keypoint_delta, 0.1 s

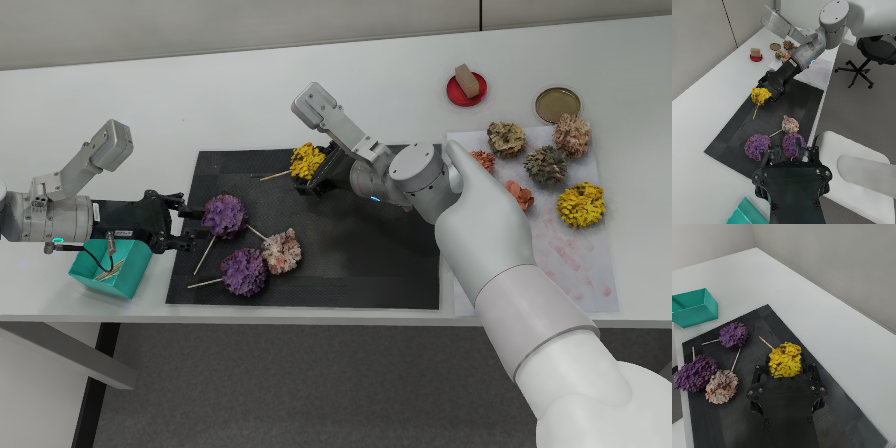R -191 787 502, -67 54 51, 61 1 80, 51. L -329 707 384, 73 65 22, 38 -11 -92, 27. Camera 853, -17 88 45, 98 19 0

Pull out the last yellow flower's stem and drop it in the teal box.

R518479481508483519454488454 L521507498514482497514483506
